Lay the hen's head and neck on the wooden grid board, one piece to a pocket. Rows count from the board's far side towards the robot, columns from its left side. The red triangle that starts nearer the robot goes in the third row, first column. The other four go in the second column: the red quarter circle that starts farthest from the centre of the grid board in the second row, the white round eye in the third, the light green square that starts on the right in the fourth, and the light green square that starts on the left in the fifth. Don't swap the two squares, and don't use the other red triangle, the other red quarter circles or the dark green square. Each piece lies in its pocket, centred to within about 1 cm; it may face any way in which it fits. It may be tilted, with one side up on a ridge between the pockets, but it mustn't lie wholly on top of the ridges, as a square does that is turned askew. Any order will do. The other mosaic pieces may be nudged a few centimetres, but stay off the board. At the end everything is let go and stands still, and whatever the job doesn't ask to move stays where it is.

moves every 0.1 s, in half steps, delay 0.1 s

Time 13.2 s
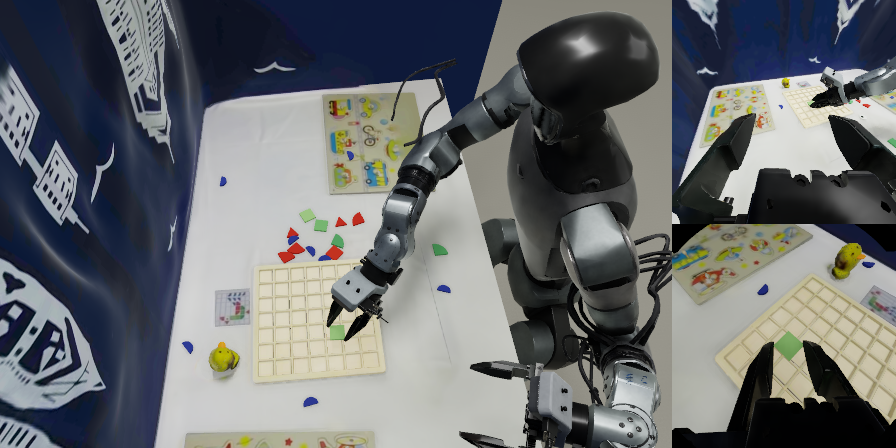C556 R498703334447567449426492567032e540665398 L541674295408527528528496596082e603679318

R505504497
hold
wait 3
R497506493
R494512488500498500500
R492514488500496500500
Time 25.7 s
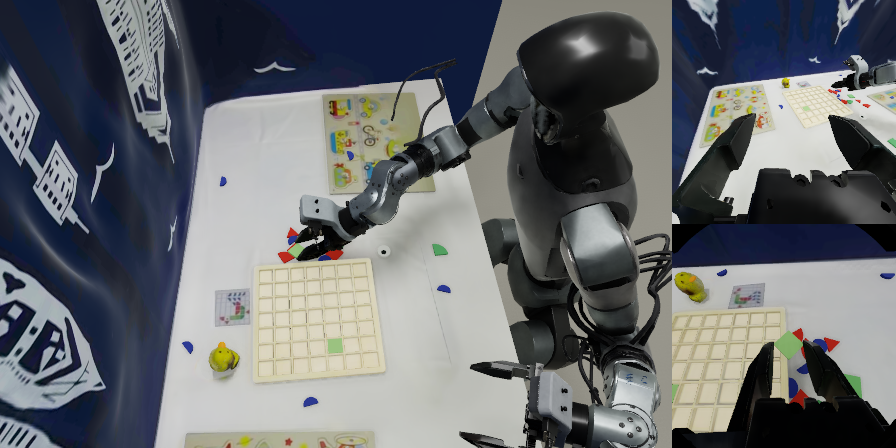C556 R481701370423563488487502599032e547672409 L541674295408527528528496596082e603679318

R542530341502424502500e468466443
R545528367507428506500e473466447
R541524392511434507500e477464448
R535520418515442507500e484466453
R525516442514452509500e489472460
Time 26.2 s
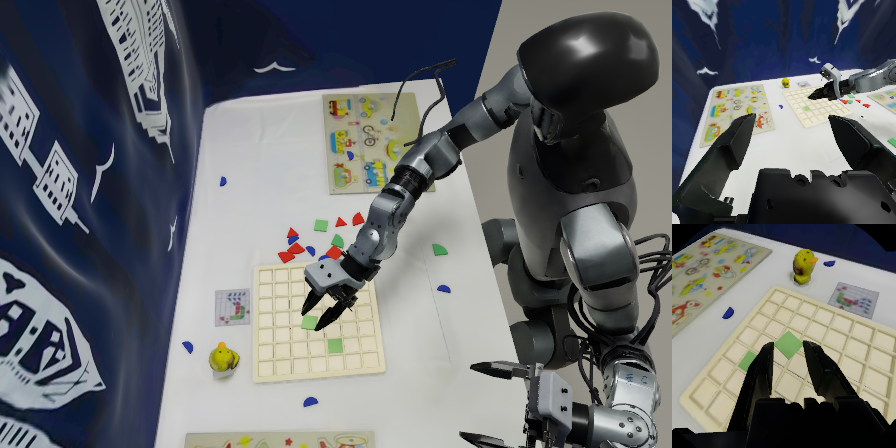C556 R488704336440562449435500576032e540664397 L541674295408527528528496596082e603679318

R518514465512464509500e493478470
R510510482509478506500e496486481
R506506491505490503500e498494489
R503504495
R501500496
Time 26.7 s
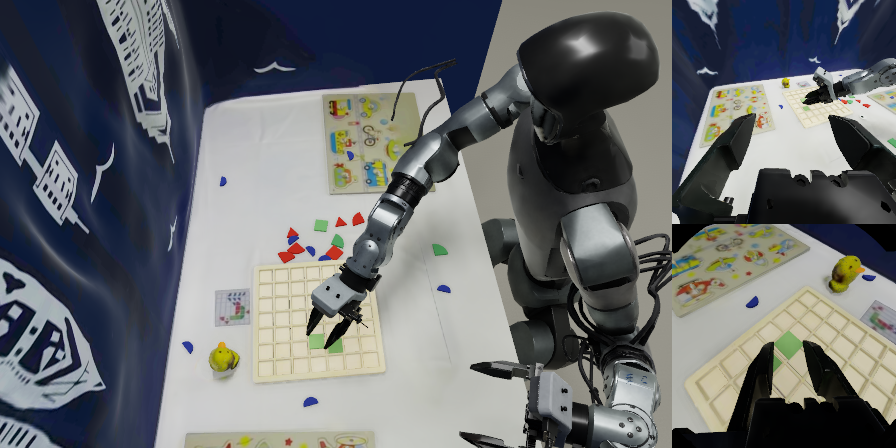C556 R490706332446562443424492564032e538660393 L541674295408527528528496596082e603679318

hold
hold
hold
hold
hold
hold
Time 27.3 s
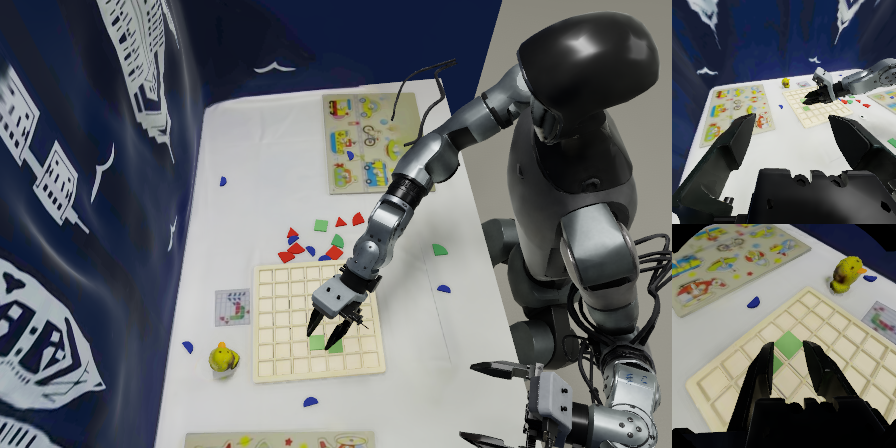C556 R490705331446562443424492564032e538660392 L541674295408527528528496596082e603679318

R500506498
R502510498
R503514497
R502516498
R502516500
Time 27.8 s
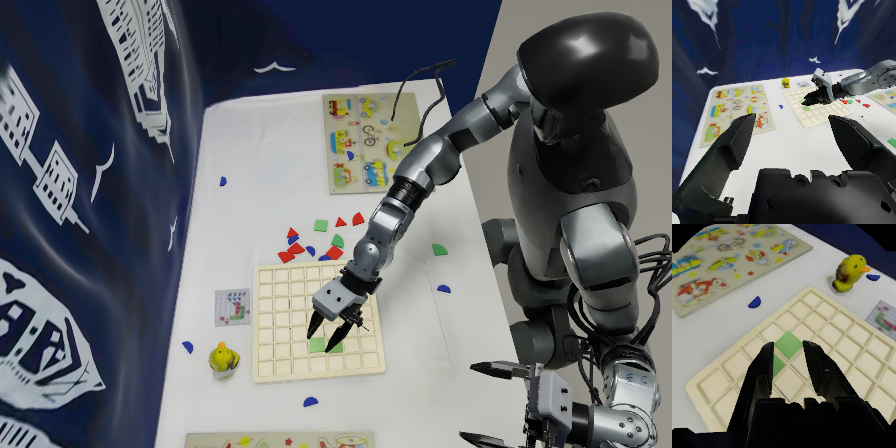C556 R490706330446562443423493564032e539661391 L541674295408527528528496596082e603679318

R501510504
R501508504
R503506503
R502506502
R503506503
R499504504
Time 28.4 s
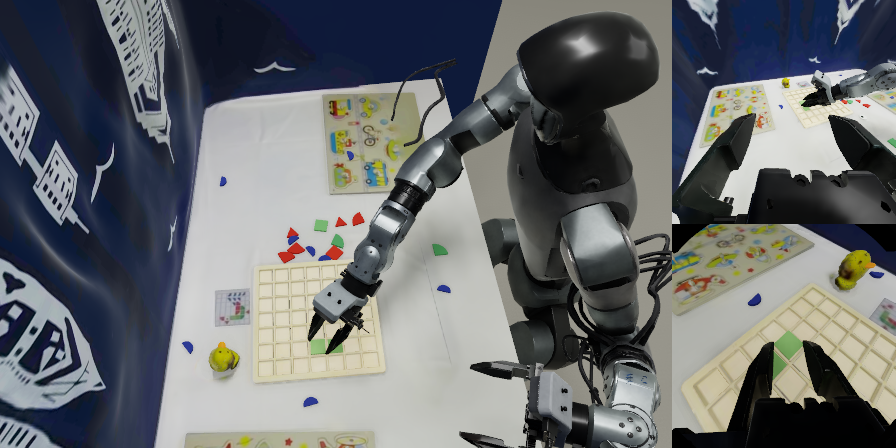C556 R490708330446562443424492564032e540661390 L541674295408527528528496596082e603679318

hold
hold
hold
hold
R500500502
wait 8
R497500505
R494500507
R495500505
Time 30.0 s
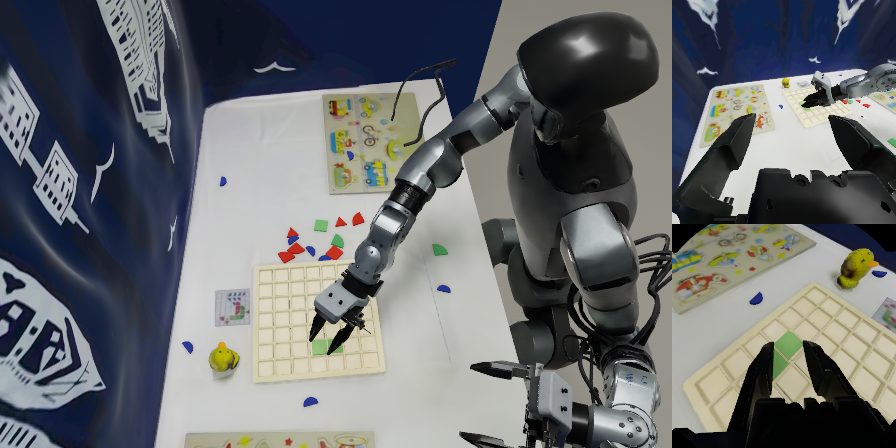C556 R490708330447562443423493564032e540661390 L541674295408527528528496596082e603679318

hold
R495500505
R497500503
R497500503
hold
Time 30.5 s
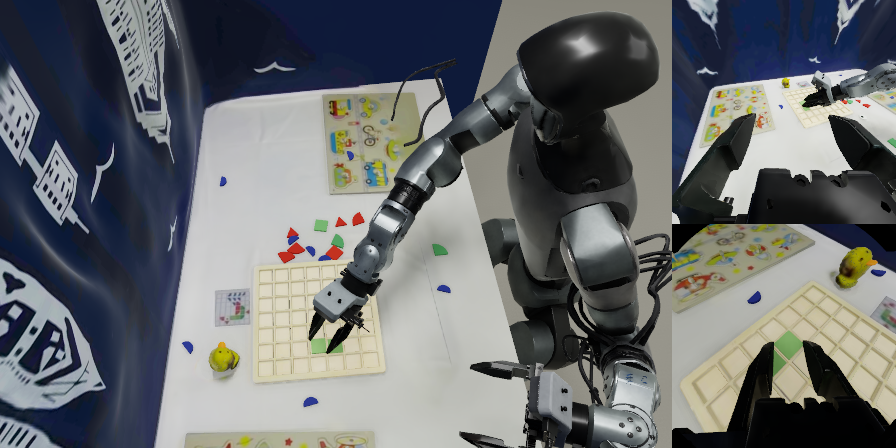C556 R490708331447562443423493563032e539661391 L541674295408527528528496596082e603679318

hold
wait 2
R500498500500500500514
R500500498500500500514
R500500498500500500510
hold
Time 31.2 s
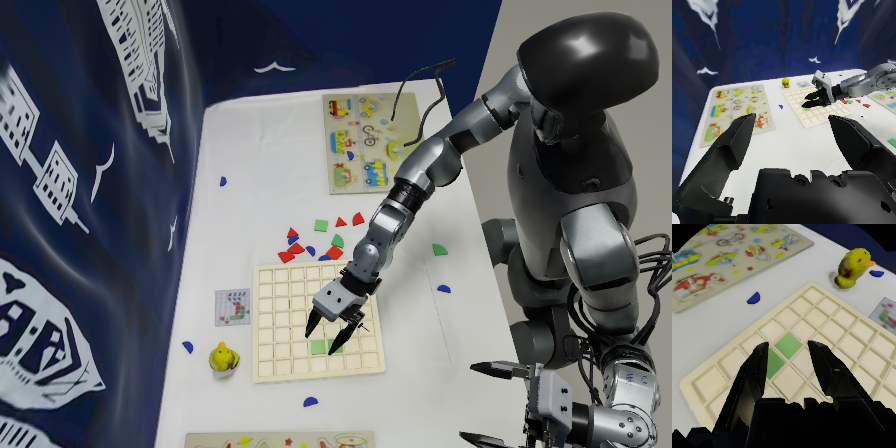C556 R490708331447562443423493564044e539661391 L541674295408527528528496596082e603679318

hold
hold
hold
R500462500
R500422500
R508430494
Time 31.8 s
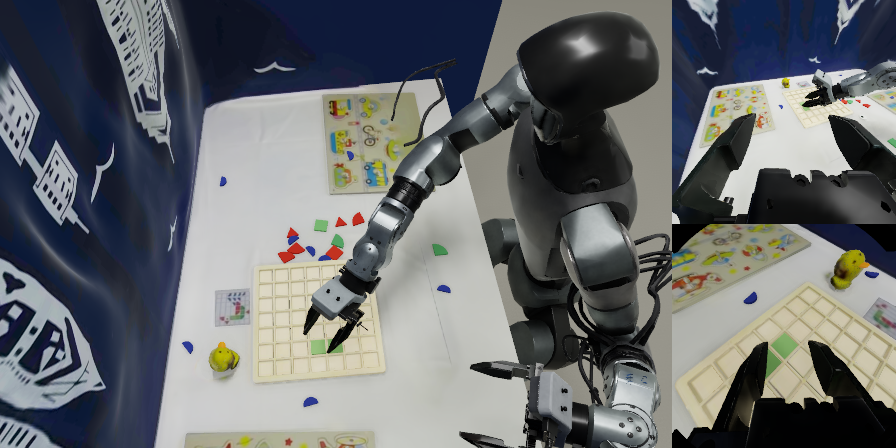C556 R489705332445562444424491564045e539661392 L541674295408527528528496596082e603679318

R510462490
R505490495
R501492494
R501492494
R501492494
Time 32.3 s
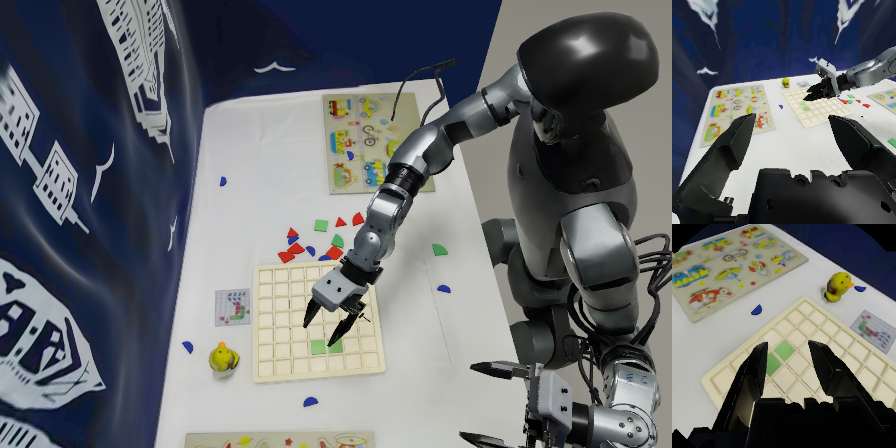C556 R490699332446563444423491563045e536658395 L541674295408527528528496596082e603679318

R501494494
R501496496
hold
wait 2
R494500507498502498500e501502504
R482502527493512494500e502510519
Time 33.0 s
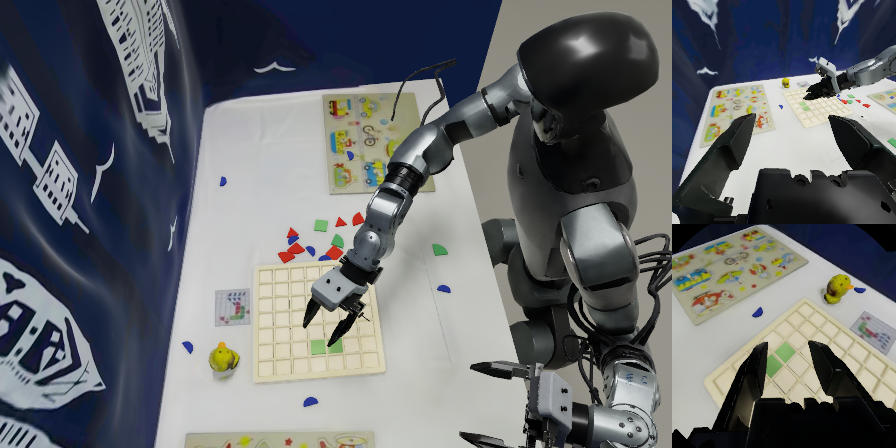C556 R489699331446562443423492564045e536659396 L541674295408527528528496596082e603679318

R464508559485526493500e505522540
R443512604479540491500e512532566
R426510645475554492500e522538585
R422504681474564496500e534538594
R423498720479570503500e546534603
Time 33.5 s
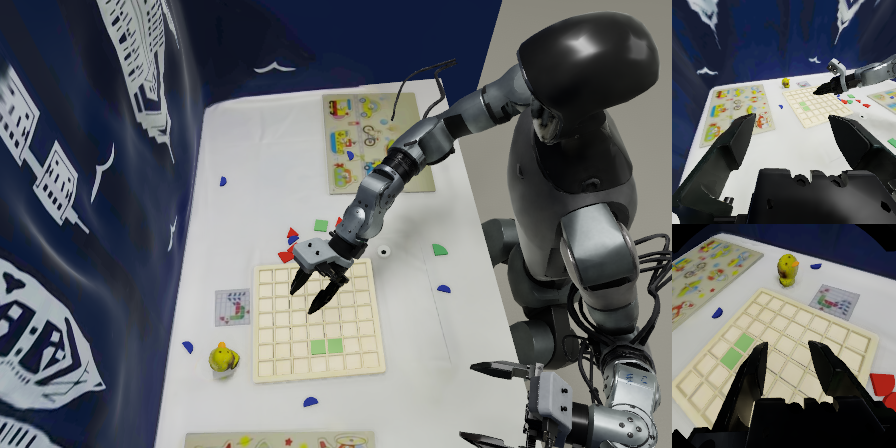C556 R481703352437561451443507582045e540664407 L541674295408527528528496596082e603679318

R432486753489574514500e558524606
R452470772498574520500e569514604
R474450775506568526500e572502596
R493432763516560528500e573490586
R508418734522550530500e567480575
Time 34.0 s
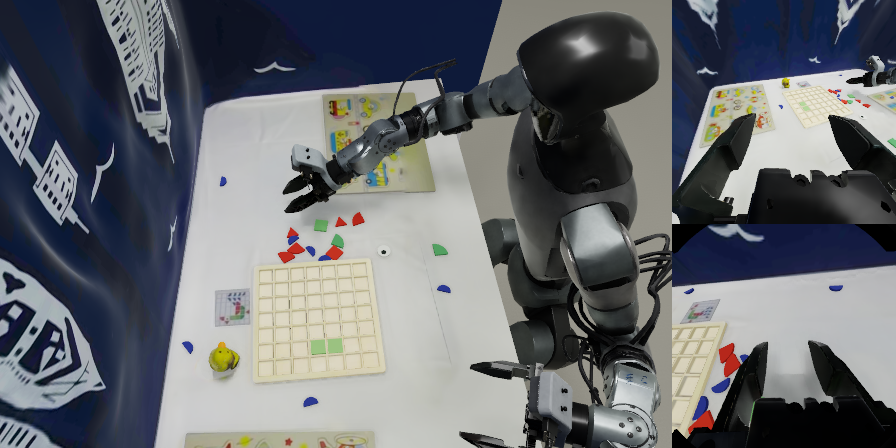C556 R473702409416554490493508599045e553668429 L541674295408527528528496596082e603679318

R516414692524540528500e558474560
R519424644521528523500e545476545
R514444589517518516500e529482527
R508466547510510509500e515490514
R503484523507504504500
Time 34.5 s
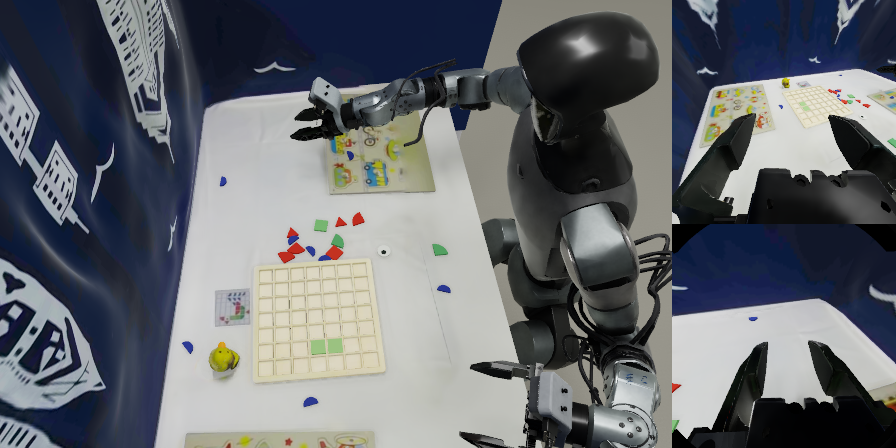C556 R477688441410540517516496599045e563664440 L541674295408527528528496596082e603679318

R503494515
R505500515
R505500515
R505500513
R504500511
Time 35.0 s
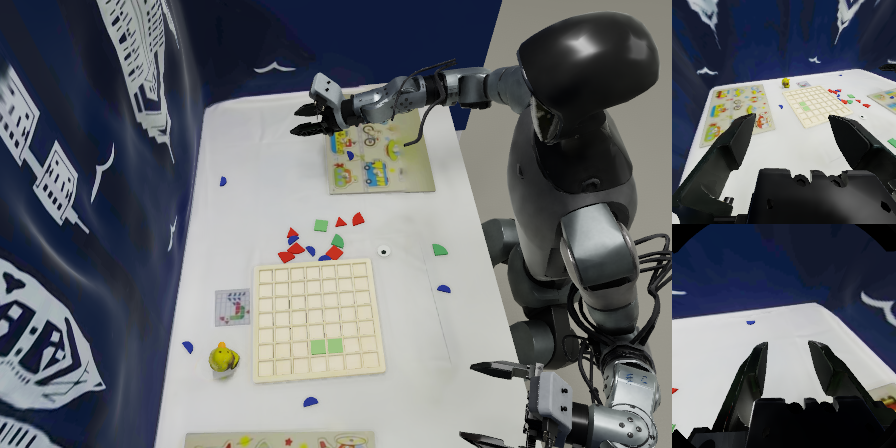C556 R477687442410539518517494598045e564664440 L541674295408527528528496596082e603679318

R503500507
hold
hold
L498500500e498500500
L489502502506500501500e494504501
L479506503511500505500e487506501
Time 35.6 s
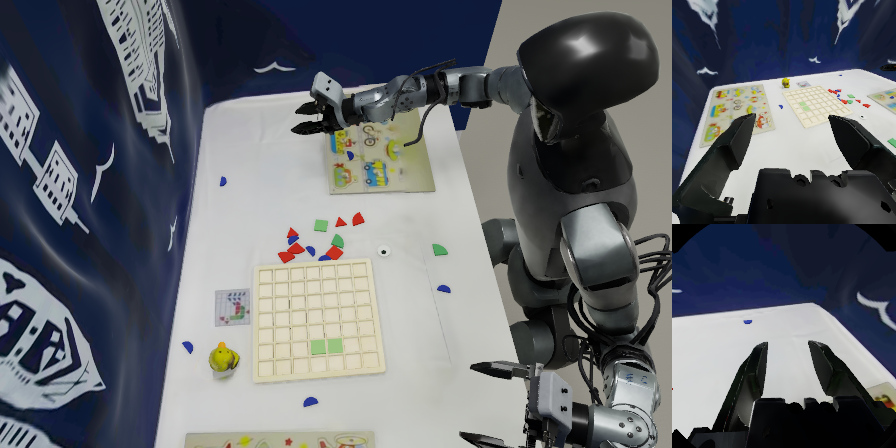C556 R477687443410539519518493598045e564664441 L540674295408527528528496596082e603679318

L466512507519500506500e481510504
L455516510525500508500e474514504
L443520518531502507500e468516505
L431524525537504506500e462516506
L422528538542506505500e457518509
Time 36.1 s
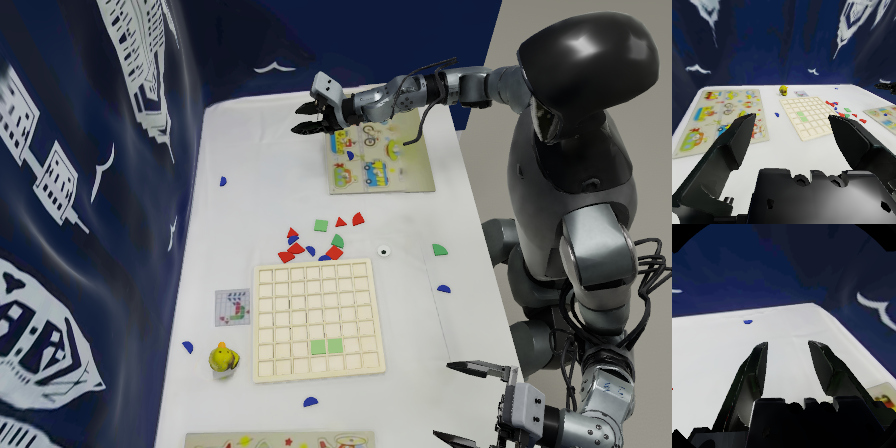C556 R477687443410538519518493598045e564664441 L530677298406516531528480594082e597682319

L412532552543508502500e450518511
L404534568544512498500e446516512
L398534586543518491500e440514513
L396536606542522487500e435512514
L397534626537526482500e432508517
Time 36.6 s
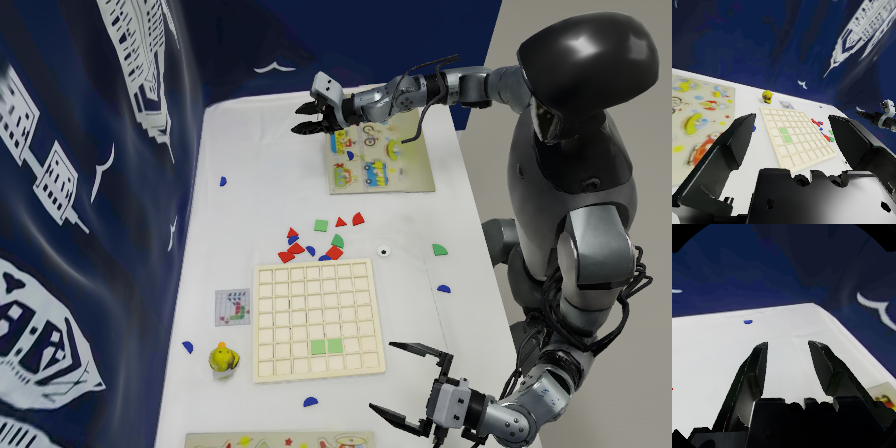C556 R477687443410538519518493598045e564664441 L512684311408507540532454583082e587685321

L405534649532530478500e432504521
L417530668522536476500e431500523
L432528683514540474500e431496525
L450524694504544472500e428490527
L470524696494546472500e430486527
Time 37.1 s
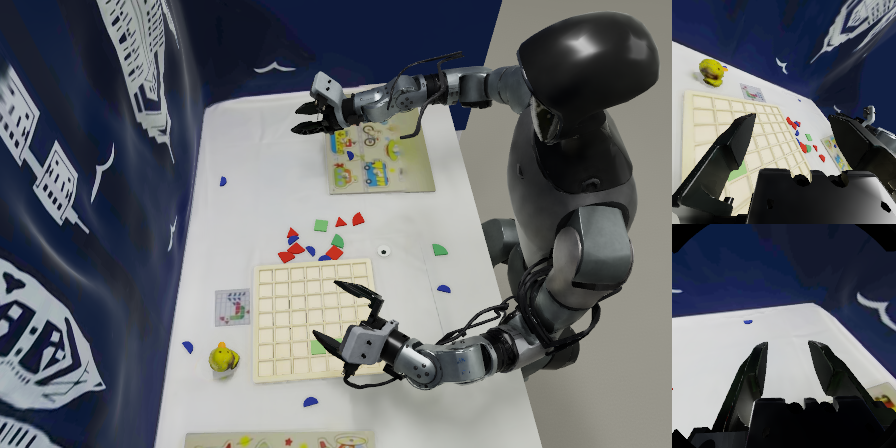C556 R477687443410538519518493598045e564664441 L494691343421513559538435566082e572685325

L491526693483546474500e432482530
L510528683472546477500e436478530
L525532668463544481500e440474531
L536536648456542486500e444472530
L543540625451538491500e448470531
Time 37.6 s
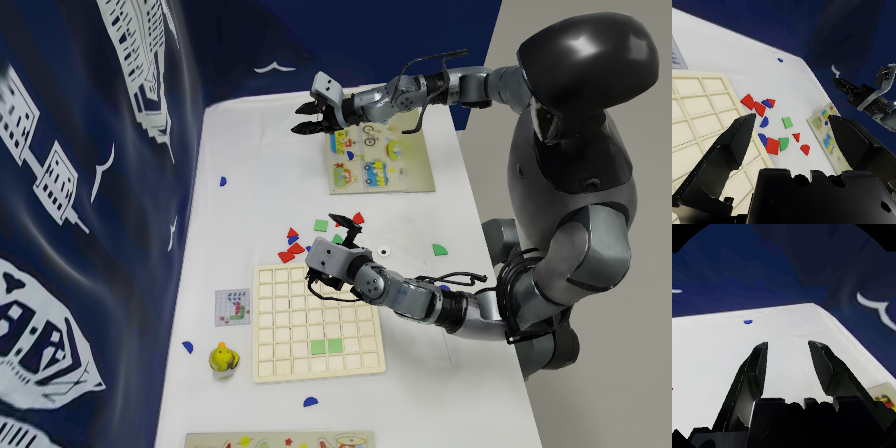C556 R477687443410538519518493598045e564664441 L494698378446539575545438565082e558681331

L544540602445536498500e452468532
L540540577444532504500e456468529
L535538555445528508500e461468528
L526534537446522510500e468468525
L519528523450520513500e472470524
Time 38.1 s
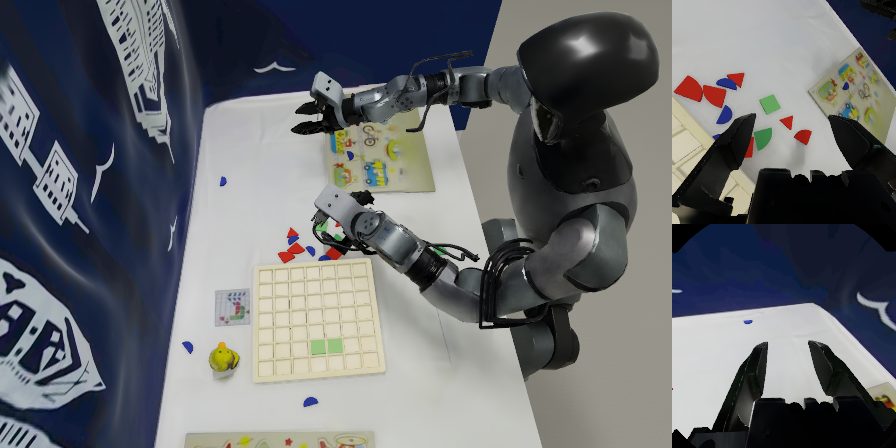C556 R477687443410538519518493598045e564664441 L502709392462570560560469574082e549675337

L511520513453516516500e474472523
L507514506460514515500e480476518
L502506502468510515500e484478517
L498500502476508513500e487482513
L495494505485506511500e491488510
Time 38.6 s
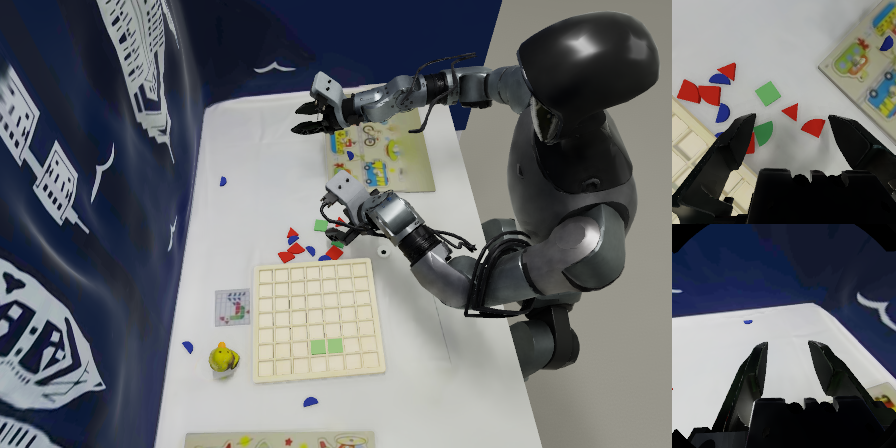C556 R477687443410538519518493598045e564664441 L503714391460582541567495574082e545671340

L496488509494506507500e492490508
L496486509499504506500
L494484509501504506500
L492484508501502506500
L492484508
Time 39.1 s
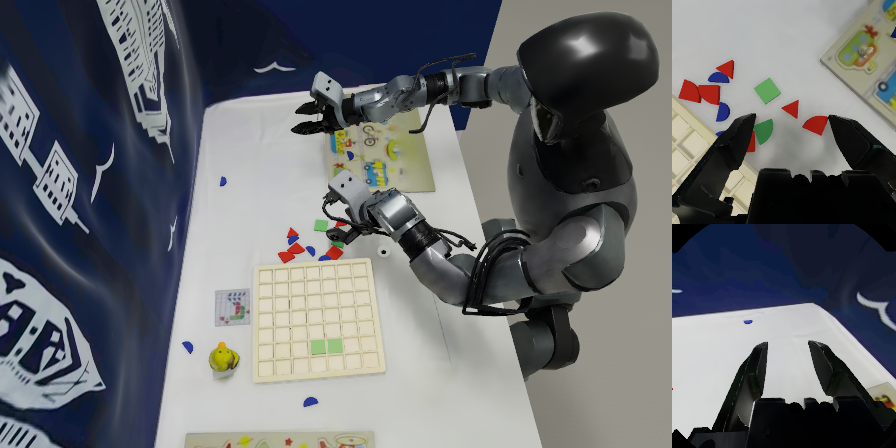C556 R477687443410538519518493598045e564664441 L503714391460583539568498573082e545670341

L494486507
L497490505
L497494503
L498496502
hold
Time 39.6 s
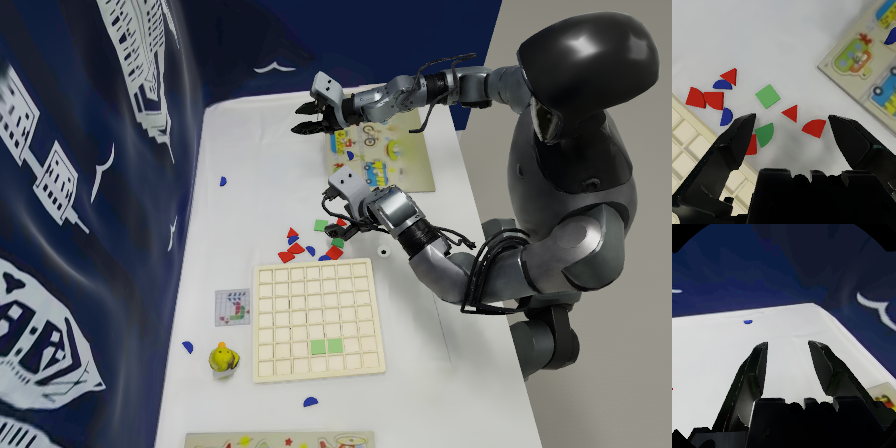C556 R477687443410538519518493598045e564664441 L503713391459582540569499572082e544670341

hold
hold
hold
L498504502500502500460
L496508501500504500460
L494510501500504500463
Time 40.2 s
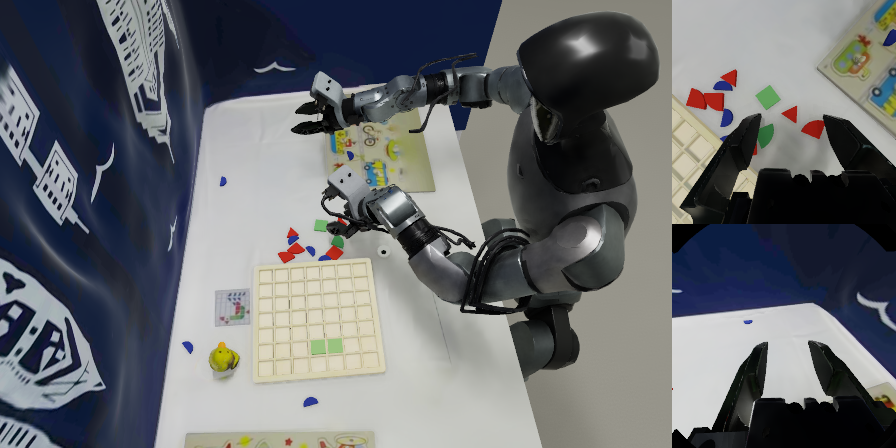C556 R477687443410538519518493598045e564664441 L502712392459582541569499572060e544669341

L492512500498504500482
L492508498498502500493
L493510496
L496510501500504500500
L494508499
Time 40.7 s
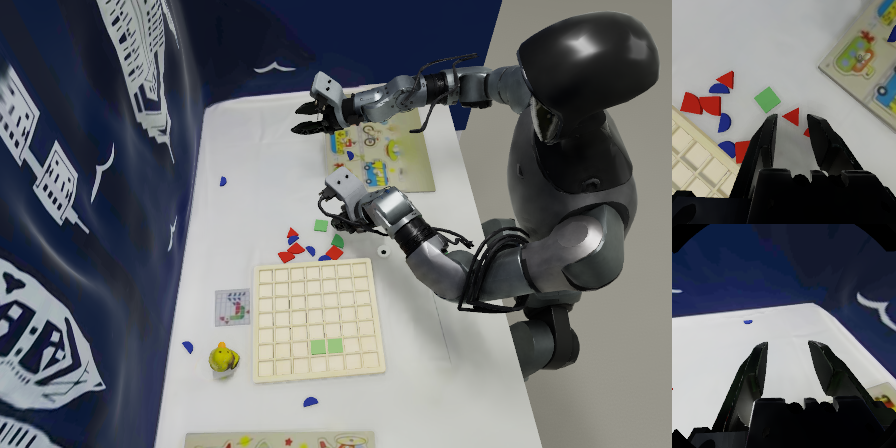C556 R477687443410538519518493598045e564664441 L501714392461582542572498570033e543668341

L496508499
L497510497
L497512495
L498514498
L498514498
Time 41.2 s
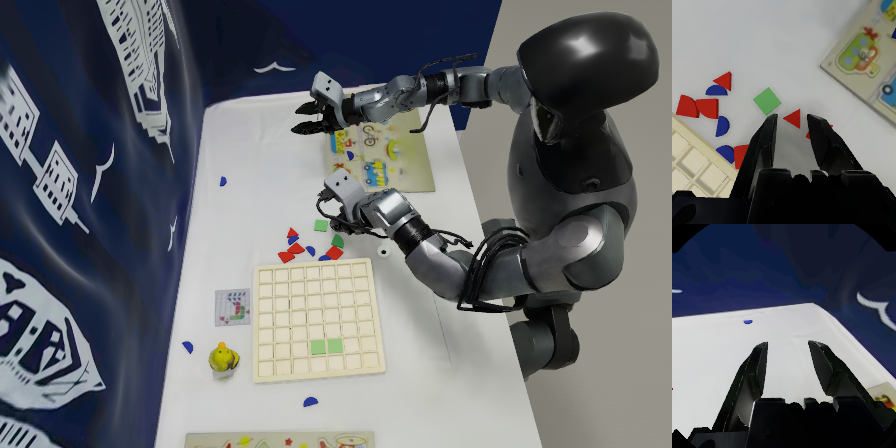C556 R477687443410538519518493598045e564664441 L501716392461582542572499569033e543668341

L499516496
L500510498
L502508498
L502504500
L502504500
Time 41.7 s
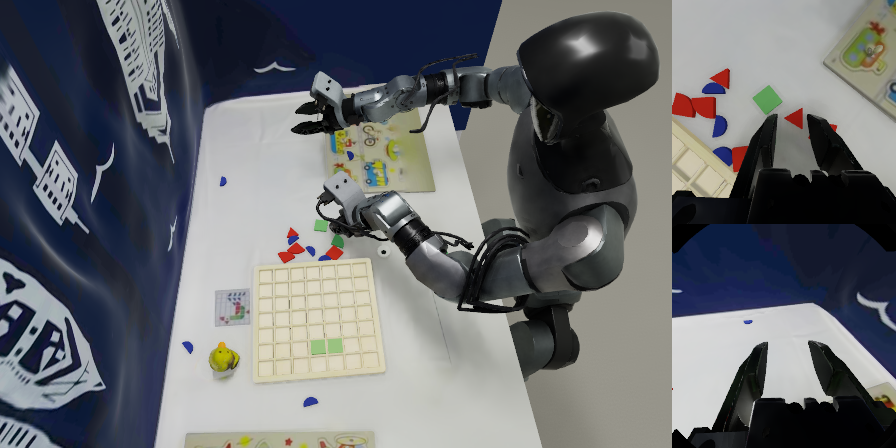C556 R477687443410538519518493598045e564664441 L501717392461582542572499569033e543668341

L500504498
L500504498
L500504498
L500504498
L500504498
L501504496
L501502496
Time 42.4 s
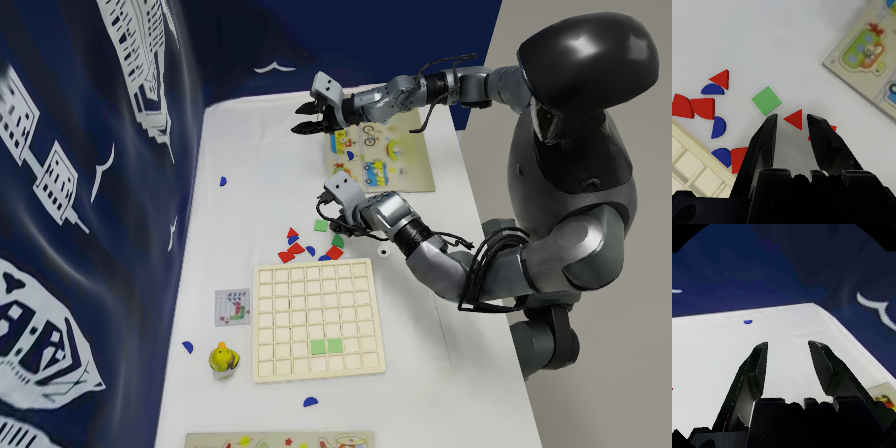C556 R477687443410538519518493598045e564664441 L500717392461582542572499569033e543668342

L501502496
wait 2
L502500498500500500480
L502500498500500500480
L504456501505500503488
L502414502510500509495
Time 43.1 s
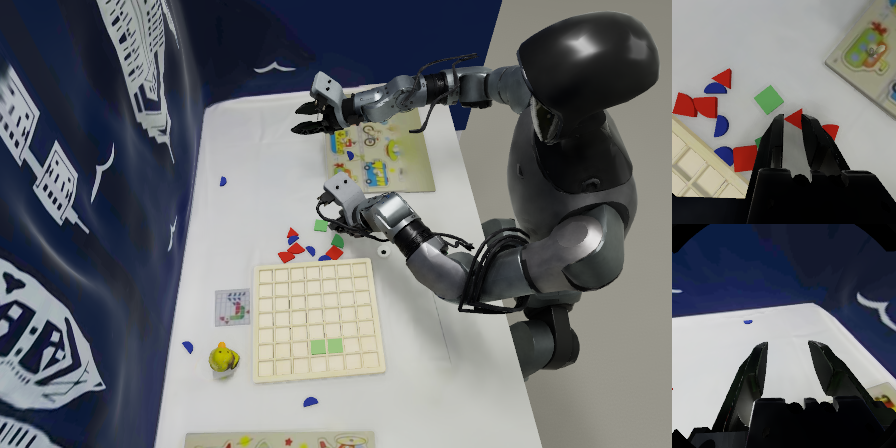C556 R477687443410538519518493598045e564664441 L501717391461582541572500569018e543668341

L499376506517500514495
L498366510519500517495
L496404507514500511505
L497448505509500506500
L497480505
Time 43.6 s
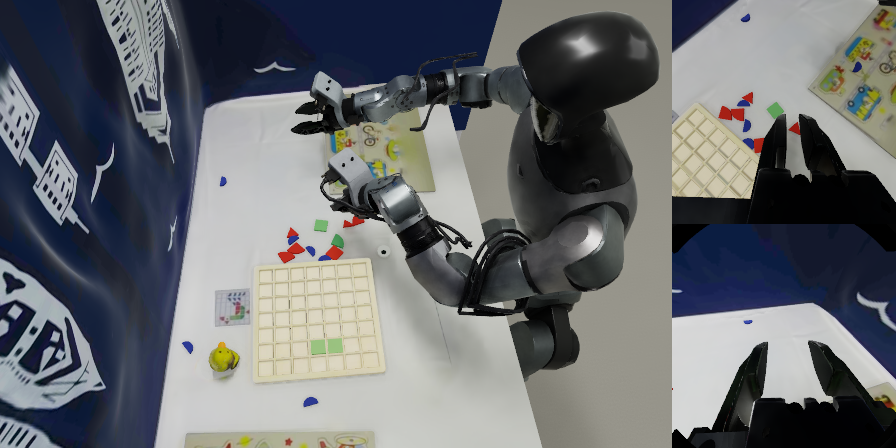C556 R477687443410538519518493598045e564664441 L501699391455576547572499570014e542667339

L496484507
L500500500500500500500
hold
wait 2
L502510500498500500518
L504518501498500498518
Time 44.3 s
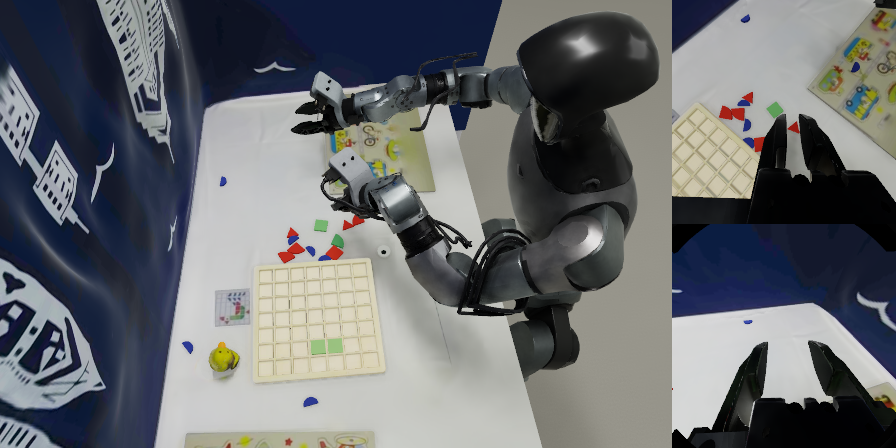C556 R477687443410538519518493598045e564664441 L501699391456576547572499569020e542667339

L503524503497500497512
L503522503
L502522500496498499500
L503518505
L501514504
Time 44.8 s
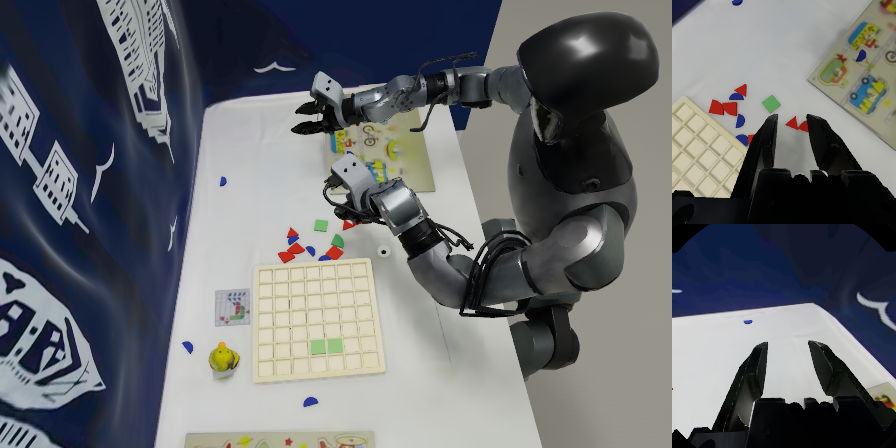C556 R477687443410538519518493598045e564664441 L503703391458579545572499569032e543668339

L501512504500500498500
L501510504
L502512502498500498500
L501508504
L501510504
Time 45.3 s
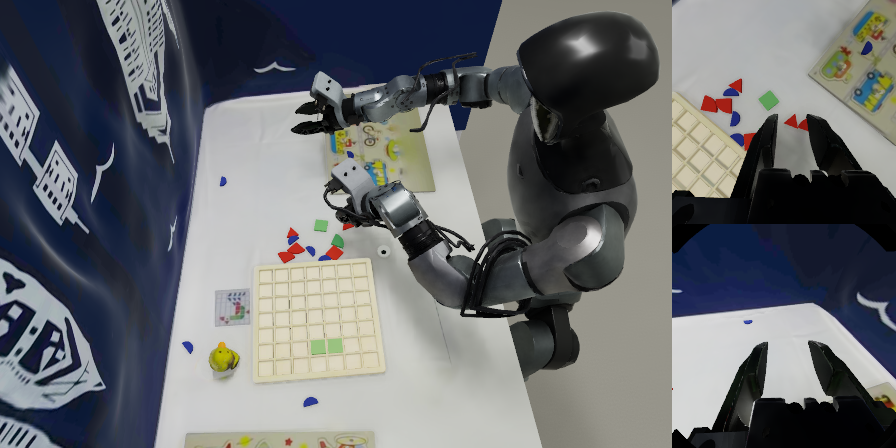C556 R477687443410538519518493598045e564664441 L503706391459580544572499569032e543669339

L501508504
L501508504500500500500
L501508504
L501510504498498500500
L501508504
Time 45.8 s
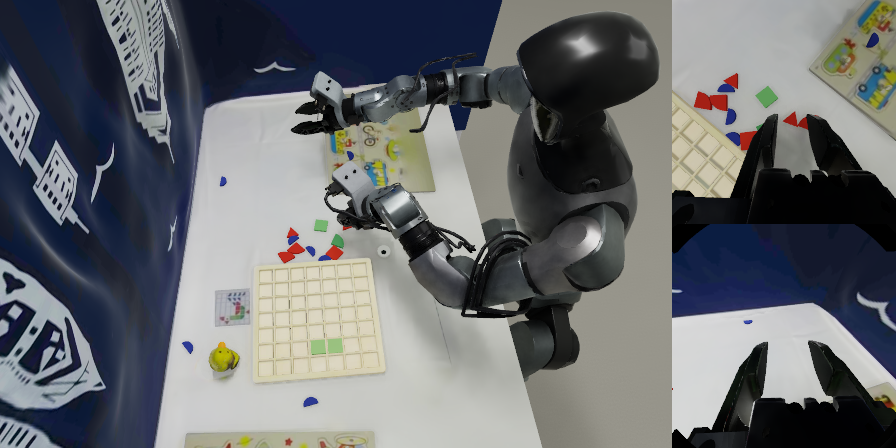C556 R477687443410538519518493598045e564664441 L504709391460581543572499569032e544669339

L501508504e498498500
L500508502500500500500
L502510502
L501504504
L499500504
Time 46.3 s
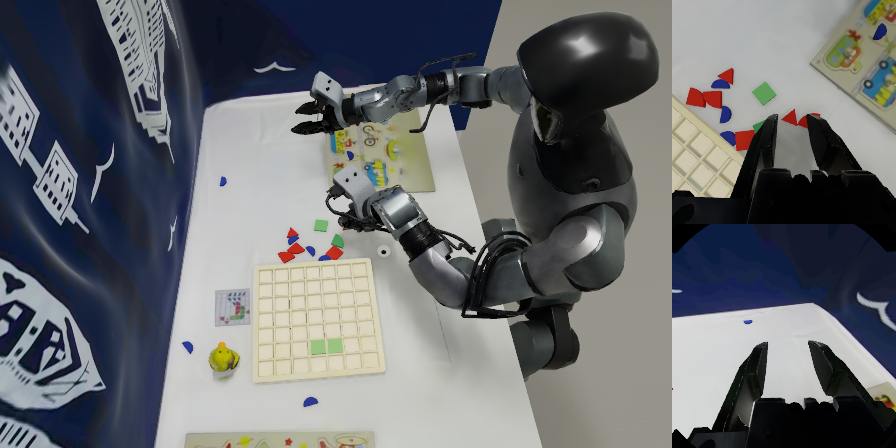C556 R477687443410538519518493598045e564664441 L505711391461582542572499569032e544670339

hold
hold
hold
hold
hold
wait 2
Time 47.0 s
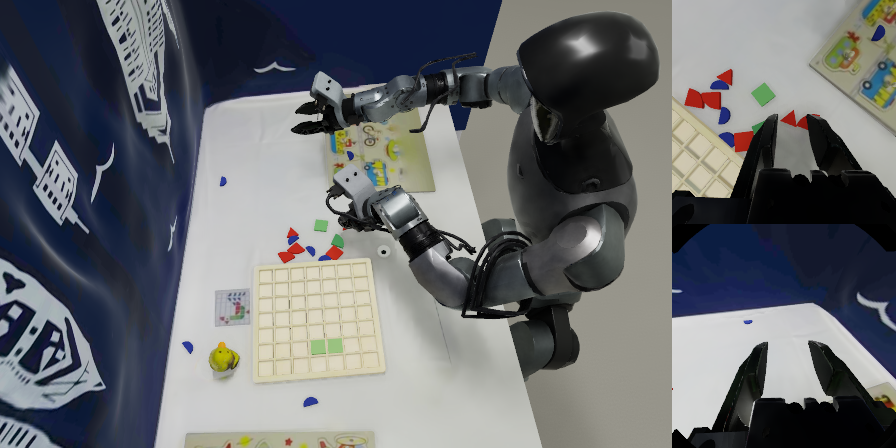C556 R477687443410538519518493598045e564664441 L505711392460581542572499569032e544670339

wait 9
L496504501498494500500
L494508501498490500500
L492512500498486500500
L490510498500486500500
L492506500500490502500
L492506500500490502500
